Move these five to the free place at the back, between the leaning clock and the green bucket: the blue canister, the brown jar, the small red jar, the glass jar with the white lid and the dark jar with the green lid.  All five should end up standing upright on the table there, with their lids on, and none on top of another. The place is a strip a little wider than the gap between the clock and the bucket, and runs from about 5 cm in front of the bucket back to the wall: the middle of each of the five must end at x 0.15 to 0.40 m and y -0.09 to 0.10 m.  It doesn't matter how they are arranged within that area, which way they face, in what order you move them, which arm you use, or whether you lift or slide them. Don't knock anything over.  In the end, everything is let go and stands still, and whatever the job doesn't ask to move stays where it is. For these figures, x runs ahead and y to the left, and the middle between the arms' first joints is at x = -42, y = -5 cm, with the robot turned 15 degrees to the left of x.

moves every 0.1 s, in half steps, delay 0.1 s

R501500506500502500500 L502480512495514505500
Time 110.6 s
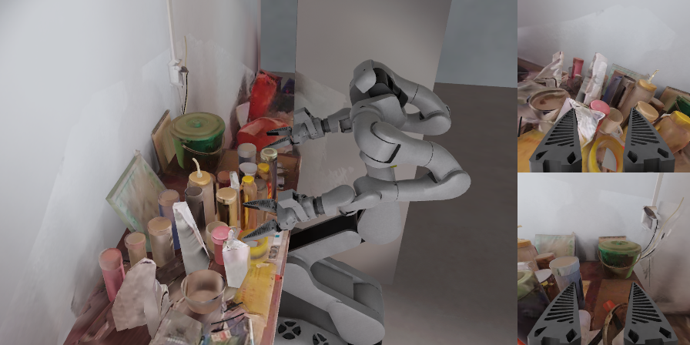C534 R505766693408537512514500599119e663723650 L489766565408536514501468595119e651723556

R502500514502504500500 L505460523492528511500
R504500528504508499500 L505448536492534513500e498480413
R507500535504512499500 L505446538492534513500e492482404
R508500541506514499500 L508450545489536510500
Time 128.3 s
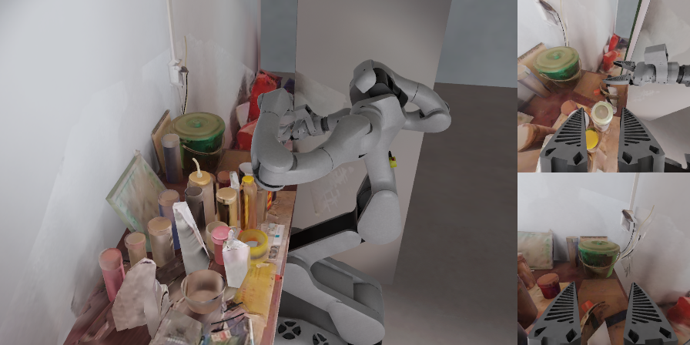C534 R508766708412537530530493595119e665722654 L512744651491576564599499515083e512673518

L496538503
L498536502
L501528506
L499524508
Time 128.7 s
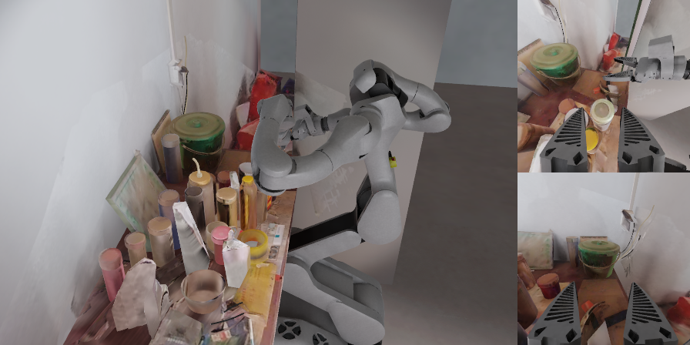C534 R508766708412537530530493595119e665722654 L512750652491577564599499515083e512677519

L497522508
L495518507
L497510505
L495506505
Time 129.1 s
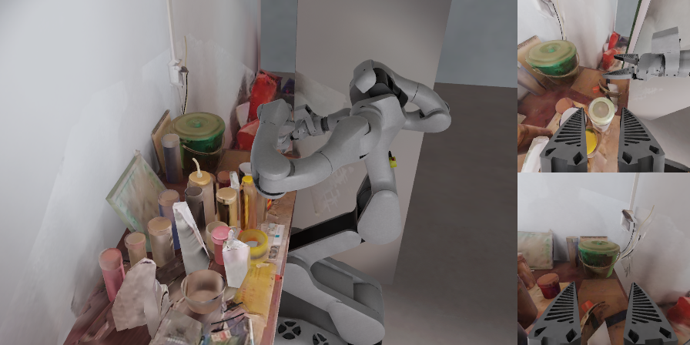C534 R508766708412537530530493595119e665722654 L512754653492577564599499514083e511680520

L493508505
L493510505
L493510505
L493510507
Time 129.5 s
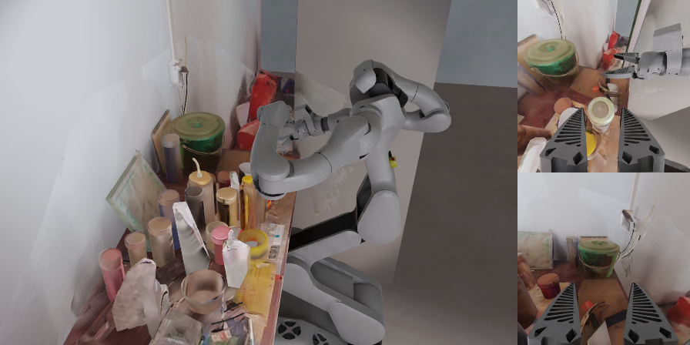C534 R508766708412537530530493595119e665722654 L512755653492577564599499514083e510681520

L495506505
L492502503500500502495
L490500501500500502495
L492500501500500502490
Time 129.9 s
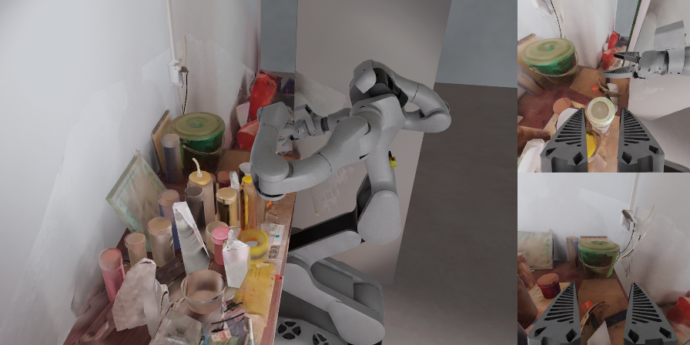C534 R508766708412537530530493595119e665722654 L512756654492577564599499514079e510682521

L494500501500500502490
L494500501500500502490
L496500501500500500490
L498500500500500500490
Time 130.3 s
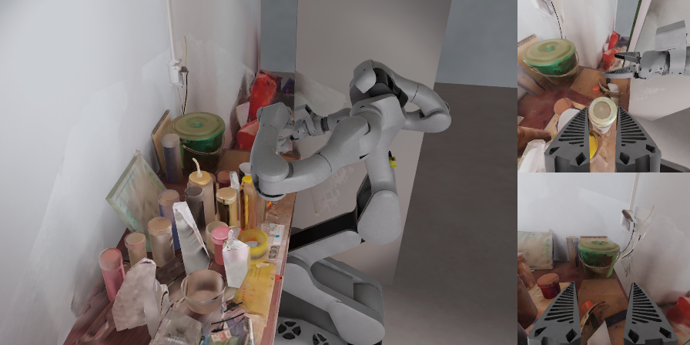C534 R508766708412537530530493595119e665722654 L511756654491576564599499514065e510682521

L498500500500500500490
L500500500500500500495
L500500500500500500495
L500500500500500500495
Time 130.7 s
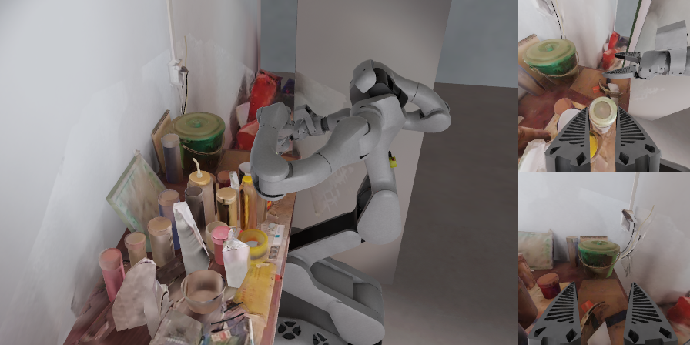C534 R508766708412537530530493595119e665722654 L511757654492576564599499514063e510682521

L500500500500500500505
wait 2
L500484500
L500468500
L496446501
L494436501
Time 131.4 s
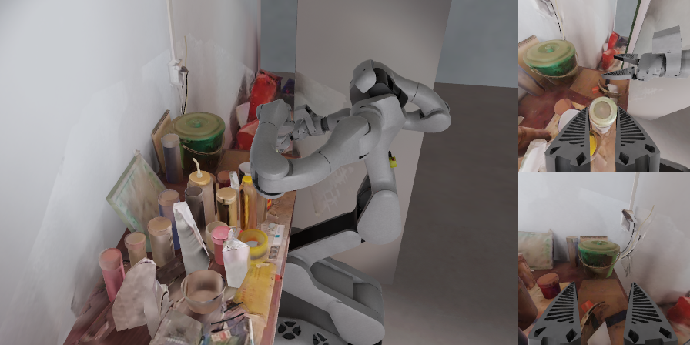C534 R508766708412537530530493595119e665722654 L512753654492577564599498514063e510679521

L492418513
L493404523
L476410556503498504500
L461424580501496504500
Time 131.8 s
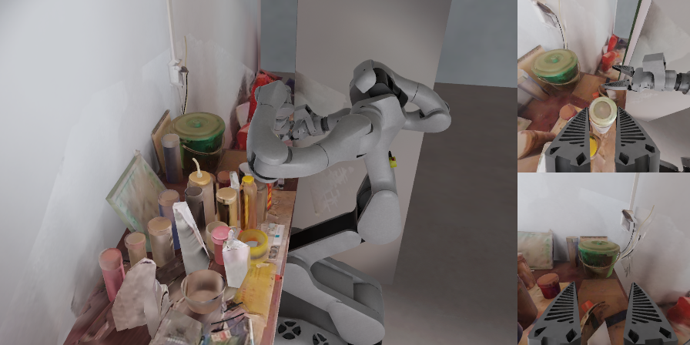C534 R508766708412537530530493595119e665722654 L511738657492577564599498514063e509669525

L453448569500494502500
L447462552502494502500e483482551
L441474539500492500500e488492540
L461484526
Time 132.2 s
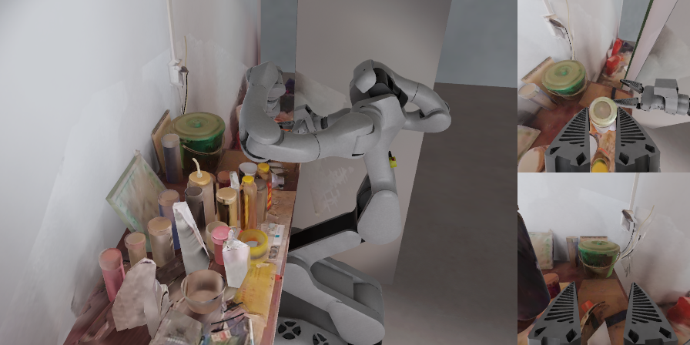C534 R508766708412537530530493595119e665722654 L501729669489576563598499519063e505662536

L456490514500496500500
L437490509500494502500
L427488510502490500500
L454494506
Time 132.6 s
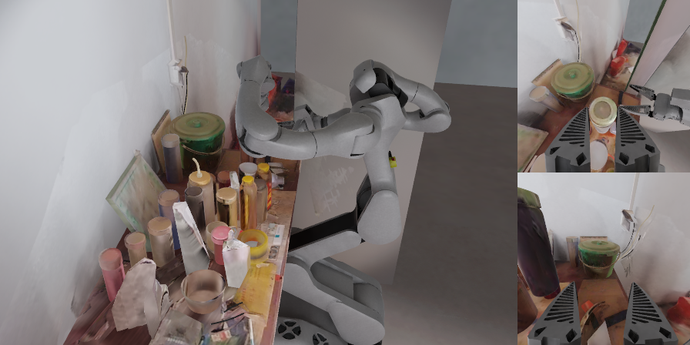C534 R508766708412537530530493595119e665722654 L490727672486576563597500523063e504662541

L454498502500496500500e503488504
L439500499500494500500e503486506
L423494497500492502500
L449494499
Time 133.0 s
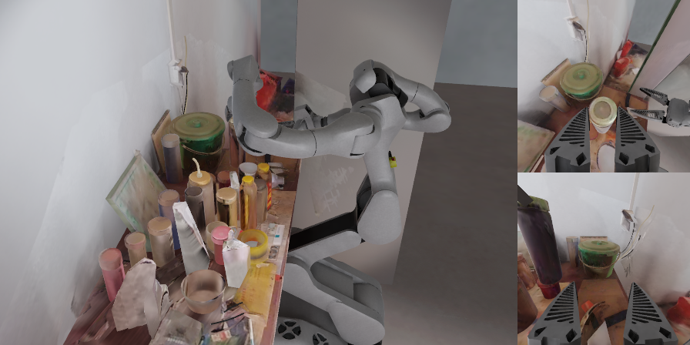C534 R508766708412537530530493595119e665722654 L478727672483577562596499527063e503661542

L453500497500496500500
L441504494502494500500
L428508492502492500500e503488504
L455504496e507478503
